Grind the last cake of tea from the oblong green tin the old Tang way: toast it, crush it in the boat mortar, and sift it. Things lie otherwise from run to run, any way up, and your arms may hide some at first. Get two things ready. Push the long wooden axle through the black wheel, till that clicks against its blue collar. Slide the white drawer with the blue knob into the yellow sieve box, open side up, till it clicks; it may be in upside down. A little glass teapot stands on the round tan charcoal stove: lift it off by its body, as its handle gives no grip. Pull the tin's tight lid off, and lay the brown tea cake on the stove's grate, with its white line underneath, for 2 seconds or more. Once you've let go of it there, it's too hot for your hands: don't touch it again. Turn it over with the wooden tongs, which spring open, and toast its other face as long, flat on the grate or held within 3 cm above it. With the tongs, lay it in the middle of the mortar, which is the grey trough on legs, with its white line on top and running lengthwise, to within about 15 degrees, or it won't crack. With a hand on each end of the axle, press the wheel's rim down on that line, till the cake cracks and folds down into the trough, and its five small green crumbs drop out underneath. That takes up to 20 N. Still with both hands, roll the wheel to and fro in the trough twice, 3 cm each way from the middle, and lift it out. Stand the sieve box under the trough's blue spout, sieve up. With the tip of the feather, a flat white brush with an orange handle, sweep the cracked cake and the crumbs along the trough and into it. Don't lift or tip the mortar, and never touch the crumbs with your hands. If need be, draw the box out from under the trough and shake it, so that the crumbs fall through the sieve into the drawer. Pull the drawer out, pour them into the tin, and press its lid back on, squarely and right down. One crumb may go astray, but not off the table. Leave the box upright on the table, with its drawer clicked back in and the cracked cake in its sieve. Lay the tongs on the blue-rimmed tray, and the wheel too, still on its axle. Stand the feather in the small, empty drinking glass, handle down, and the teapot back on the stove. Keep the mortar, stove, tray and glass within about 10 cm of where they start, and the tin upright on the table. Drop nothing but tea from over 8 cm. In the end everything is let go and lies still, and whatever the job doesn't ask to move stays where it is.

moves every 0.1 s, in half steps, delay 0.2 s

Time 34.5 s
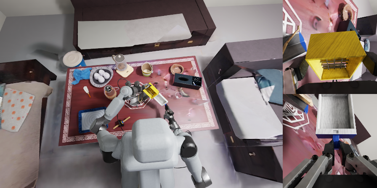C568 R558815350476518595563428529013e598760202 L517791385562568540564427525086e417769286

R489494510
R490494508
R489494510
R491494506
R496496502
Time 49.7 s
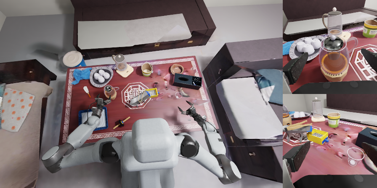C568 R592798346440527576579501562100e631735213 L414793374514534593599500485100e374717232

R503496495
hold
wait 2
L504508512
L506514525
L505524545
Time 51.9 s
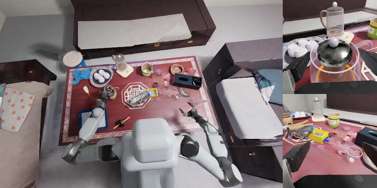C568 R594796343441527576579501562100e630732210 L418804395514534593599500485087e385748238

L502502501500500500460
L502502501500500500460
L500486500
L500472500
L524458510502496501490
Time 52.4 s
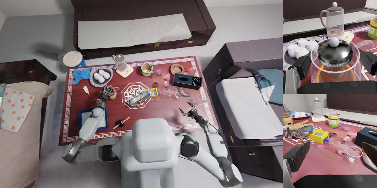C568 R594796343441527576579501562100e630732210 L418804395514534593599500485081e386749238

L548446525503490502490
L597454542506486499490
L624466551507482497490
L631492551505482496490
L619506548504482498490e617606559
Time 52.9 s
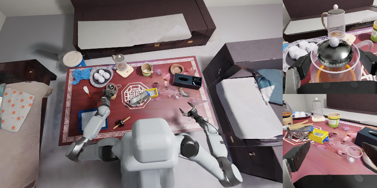C568 R594796343441527576579501562100e630732210 L427799399504536593600502495081e391756242

L591548540502480497490e622592546
L571582533502478497490
L552606526500478500490
L549610524500480500490
L528590515500488500490
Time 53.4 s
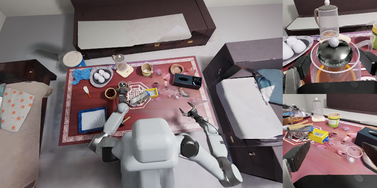C568 R594796343441527576579501562100e630732210 L451811408488534593599501513081e417778254

L509572508
L491532506
L496506507
L498504499
L498504499
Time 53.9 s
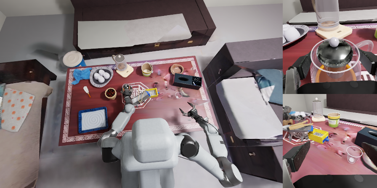C568 R594796343441527576579501562100e630732210 L456828410481534592598500520081e430783259

L498504499
L498504499
L498504499
L498504499
L499504497
R488508493498494496500 L499504497500500500520
R478516486498486492500 L499504497500500500520
R451538469496468481500 L499502497500500500518
R433554456492456471500 L501498498500500500507
R420560450491448466500 L505490484
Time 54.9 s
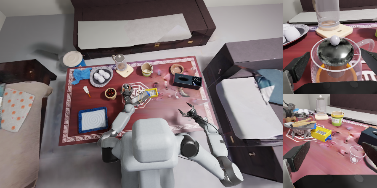C568 R591799341436531571574498568100e632731213 L456828410481534592598500520097e430783259

R413562446491444466500 L506482471
R412564445491444466500 L512464444
R412562445491444466500 L517452423
R409558446491444466500 L538450406504520498500
R411556447491442466500e522504608 L555456397505540496500
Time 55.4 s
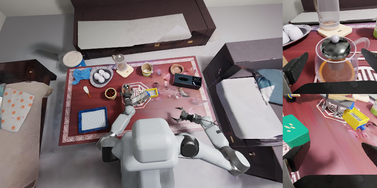C568 R572815327425557533532488594100e642725229 L456824403480534592598501521100e426782253

R408536443491442466500e505534590 L557466387504556498500
R403514444492444467500 L570468384505566496500
R400488452495446471500 L570474381506568499500
R400472456495450474500 L569478378506568499500e411408461
R426472475499464483500 L571486375504568498500e432420474
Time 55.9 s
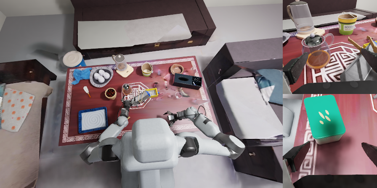C568 R552826311442581491480497598100e644731251 L472815378522530593597499477100e403768236

R447476486501476491500 L567490377504566498500
R482492496500490493500 L566496379506564499500
R490496501 L567502377506562499500
Re511480516 L563516384503554499500
Re513476517 L562526390503546499500
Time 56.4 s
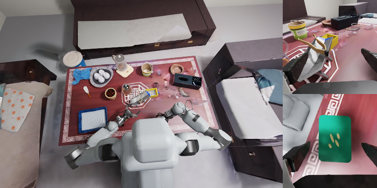C568 R539822305456587477458503591100e637746262 L494813346572526565567499426100e388751232

R504500505 L560546396503532499500e523528482
L560560401501520498500e537540467
R502500504 L558576399499508497500
L553584404
Re508484510 L549578415
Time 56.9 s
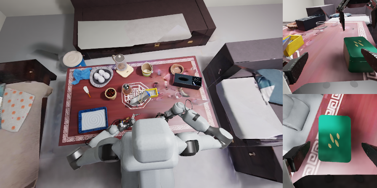C568 R539822305456587477458503591100e639743264 L510823319588524540541502409100e391754231

Re509482513 L540566428
R502502504 L526544455
L517528468e525514475
R502500504 L507510488e516506482
R501500506 L502500497
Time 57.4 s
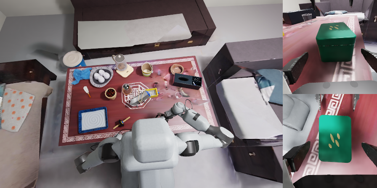C568 R539822305456587477458503591100e640741266 L519839302589524539540501409100e400761224

R501500506 L499496502
R501500506 L500496500
L500496500
L500496500
hold
hold
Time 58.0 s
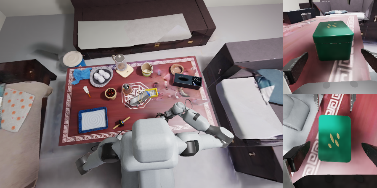C568 R539822305456587477458503591100e639742266 L520840301589524540541501409100e402763222

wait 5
R492514495 L516506505
R483528489 L529512511
R475538484 L544520520
R476544482 L551528525499498502500
R477542483 L547528522
R480540483 L542524519
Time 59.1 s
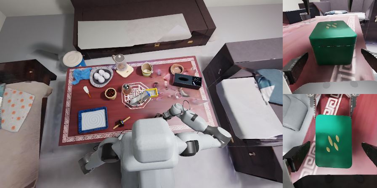C568 R536828305457587478458502591100e637745266 L526842303589524540541501409100e406766223

R484532488 L529522518e537526504
R487526487 L525518516e534522502
R493514493 L513514510
R497506493 L505510503
R500502496 L500504504
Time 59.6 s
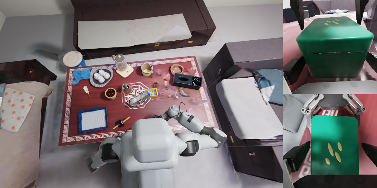C568 R532835303457587478458503591100e634751266 L534846307588524540541500409100e414773224

R500500496
R500500496
hold
hold
hold
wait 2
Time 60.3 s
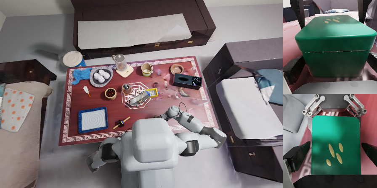C568 R532836302457587477458503591100e634751265 L535847307588524540541501409100e415773225

hold
hold
R500500500499500502460 L501500498500500500460
R500500500499500502460 L501500498500500500460
R502502501500500500460 L500500500500500500460
R502502501500500500460 L500500500500500500460
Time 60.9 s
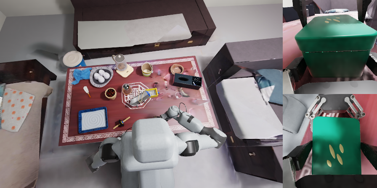C568 R532835302456587477458503591091e634751265 L535847307588524540542501409090e415773225

R502502501500500500460 L501500498500500500460
R502502501500500500460 L501500498500500500460
R502496501 L500502500
R502488501 L499504497
R500480500 L498504499
R497476501 L497508498
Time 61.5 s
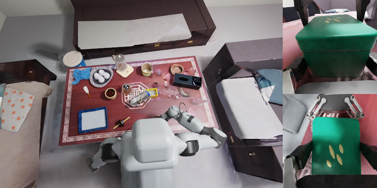C568 R532835302456587477458503591089e634751265 L535847307588524540542501409089e415773225

R496464502 L494512499
R494454501 L492514497
R493456503 L491514499
R498468503 L493506500
R499482502 L493506500
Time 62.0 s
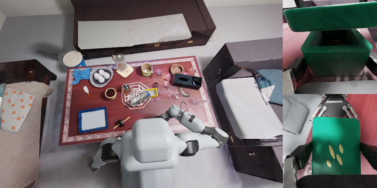C568 R532828301456587476458503591089e635748266 L536847307589523540541500409089e416774225

R499492502 L493506500
L493506500
L493506500
L494506499
L496506500
L496506500
L496506500
L496506500
L496506500
R508500524500508500490 L496504500
R519500549500516500490 L496502500
R538502594501532498490 L496502500500500500514
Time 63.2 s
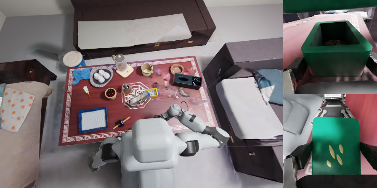C568 R532825302455586477458503591089e636747266 L535847307589523540541500409089e416774225

R550502623501542498490 L496502500500500500512
R556508637502546497490 L497502498500500500511
R556514634501546498490 L503494499
R548542620500546500490 L494488494
R547568610501548498490 L483482489
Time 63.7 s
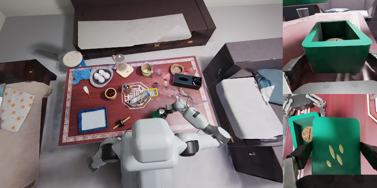C568 R540825326451587491488503599089e636747266 L534848307588525540542501409100e415773225

R540588586500544500490 L464468482
R535596572498540499490e455562486 L452458475
R522580537498524499490e461548490 L460464477
R509556513497510501490 L477472483
R507538500 L495478492e496490483
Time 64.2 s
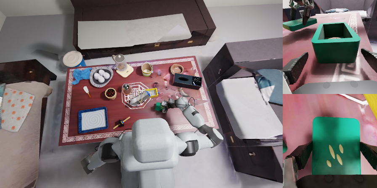C568 R549842350451587510523502597089e629757266 L525844304588525540541501409100e409768222

R503532499 L502486497e504498486
R502518501 L508490498
R502508501 L508490498
R504508498 L508490498
R504508498 L508490498
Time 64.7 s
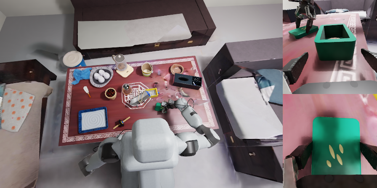C568 R549849351451587510526503597089e626761265 L523842302588525541542501409100e406765220

R504508498 L509490496
R504508498 L507490497
R504508498 L507490497
R504508498 L508490498
R504508498 L508492498
R504508498 L507492497
R504508498 L507492497
R504508498 L507492497
R505508496 L507492497
R505508496 L507492497
R505508496 L507492497
R505508496 L506494499
R505508496 L504496500
R505508496
R505508496
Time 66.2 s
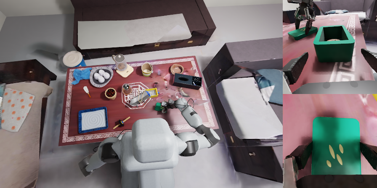C568 R549849351451586511526503597089e626761265 L523841302588524540541501409100e406765220

R505506496501500498514 L503494499501506506464
R505506496501500498513 L503490499503514511464
R505506496499500497512 L501476503511530524473
R500502496498500499505 L501468506517542534491
R508484495 L504454512519548538500
R518468494 L510450511520550540500
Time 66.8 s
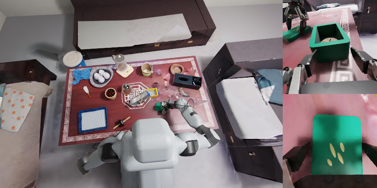C568 R550850351452587511526503597100e626760265 L524841300590535528527508404066e402764225

R540438492506506506500 L511452512521550542500
R556416486510512514500 L515456514521552539500
R579404483519526526500 L520466517521552539500e529536605
R589400482526536538500 L526472523520552540500e548544620
R602408472527540540500 L532478525518552539500
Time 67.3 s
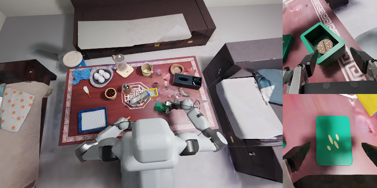C568 R558835350446582519533500594100e633752255 L525835299575566496476522406065e398764245

R604408473527542540500e480460344 L535484531520552540500
R606408474528542539500e448492350 L533494530520552540500
R605406476527542540500 L534498528520552540500
R593418483524538534500 L530502528518550542500e603460675
R579434486518532528500 L531502526518550542500e609420688
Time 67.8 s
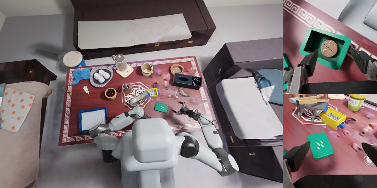C568 R580809346434547558564496577100e632740222 L531833303540590481429517432065e416770279

R551454490512520519500 L514504527517538534500
R535472493508512510500 L505506522511524524500
R514486497504506505500 L497506512504510512500e530458550
R505498496 L497502508503504507500e512474526
L495502508
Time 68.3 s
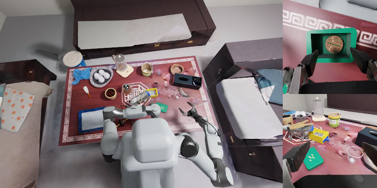C568 R594796344440527576579501562100e622742207 L536833306509598483409501459065e437759310

hold
L500502504
L498502503
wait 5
L499526497499500502500
L501550491497502505500
L502566482496502507500e524494510
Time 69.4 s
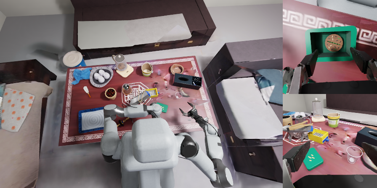C568 R594796343441526576579501561100e622742207 L536834306507598484408500460065e439756313

L504566482496502507500e529488518
L496550495500502507500
L500534500
L504522500501500498500e505484515
L507518497500500496500e501478517
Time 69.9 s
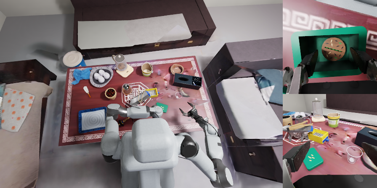C568 R594796343441526576579501561100e622742207 L536848304502598482408495461065e443756315

L503514507504502493500
L508514505503502492500
L504510500
L503506495
L502502497
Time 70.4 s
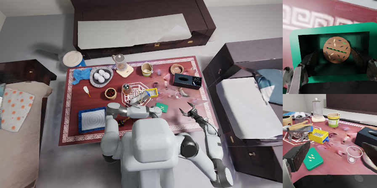C568 R594796343441526576579501561100e622742207 L538851305506598484408500462065e443754317

hold
hold
L501500498501500498460
L501500498501500498460
L499500497500500500460
L499500497500500500460
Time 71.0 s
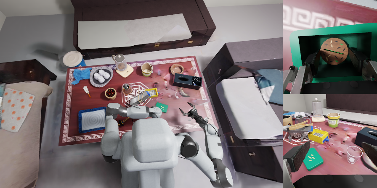C568 R594796343441526576579501561100e622742207 L538852305507598484408500462054e443754316

L499500497500500500460
L499500497500500500460
L499486497
L499470497
L499442502
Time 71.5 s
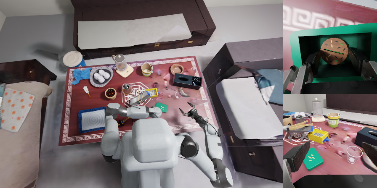C568 R594796343441526576579501561100e622742207 L538852305507598484408501462053e442754316

L499424506e492452532
L472424525500490500490e465440530
L444434548503484499490
L413446568502476501490
L401448572500472500490
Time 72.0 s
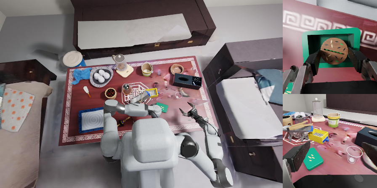C568 R594796343441526576579501561100e622742207 L536839305508598483408500460054e439747321

L392452579503468499490e391432482
L392452579503468499490e396428478
L391460580502470501490
L391468580502470501490
L390478582503470499490
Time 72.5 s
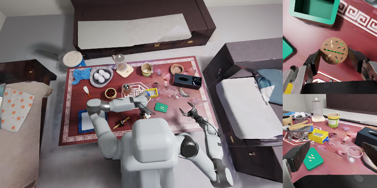C568 R594796343441526576579501561100e622742207 L509827324511598486423500436054e412732316

L387486583501468498490
L386492584500468500490e444462458
L385496586502468501490e454464464
L381496588502468501490
L379498585502468501490
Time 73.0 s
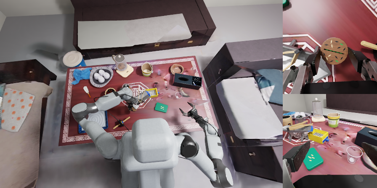C568 R594796343441526576579501561100e622742207 L482823344515598489442500419054e395724304

L381496588502468501490
L383496585500466500490
L380496586500466500490
L378496586502466501490
L379496585502466501490
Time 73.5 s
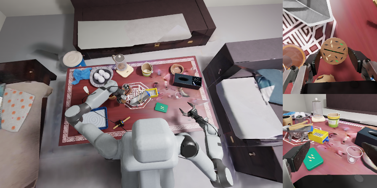C568 R594796343441526576579501561100e622742207 L453823364517598493466500406054e389720298

L379496585500466500490
L387498578500468500490
L398500576502472501490
L438514546502482501490
L476524520500492500490
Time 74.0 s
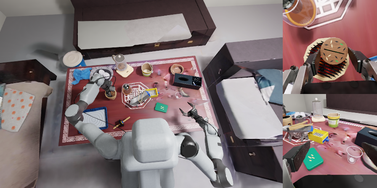C568 R594796343441526576579501561100e622742207 L425824384518598498492500400054e390720299

L501528503
L503526502
L500516500
L502506501
hold
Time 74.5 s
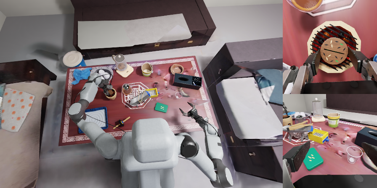C568 R594796343441526576579501561100e622742207 L419829388518598500498500400054e393723302

hold
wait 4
L503502499500500500516
L503502499500500500516
L501502498500500500514
L503500499500500500505
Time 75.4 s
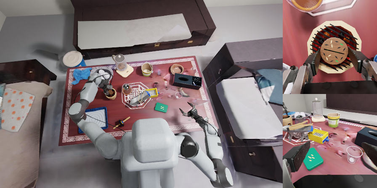C568 R594796343441526576579501561100e622742207 L419829388518598500498500400059e393723302

L500486500
L496472500
L493442503501498498500
L495420504504496498500e476456485
L536436503516484486494e457470452
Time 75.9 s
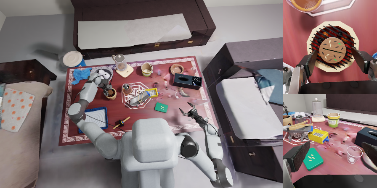C568 R594796343441526576579501561100e622742207 L418826387518598499498499400068e391722301

L573464496525472475494
L604492477527464468500
L620500474529460464500
L625504470529462464500
L626504468529462464500
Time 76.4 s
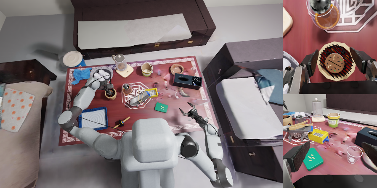C568 R594796343441526576579501561100e622742206 L432815389532592524524517404063e382719286

L625504465529460464500e491552419
L624506460528460463500e501562430
L622508449529460461500
L615508444531460462500
L614512430529462461500
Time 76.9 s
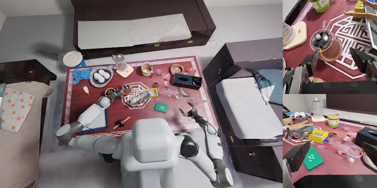C568 R594796343441526576579501561100e622742206 L457814387540570559561528426063e378729267

L611514423527460460500
L604520416526460462500e577628449
L602522413526460462500e602638439
L579526422521464466500
L566526435518468471500
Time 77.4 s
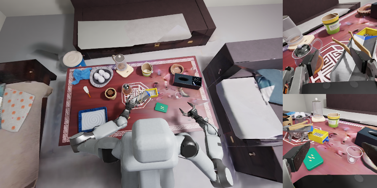C568 R594796343441526576579501561100e622742206 L483812372527530592593518467063e390755257

L543520458512478481500
L531518472505488489500
L506508490502494497500
L505504496
hold
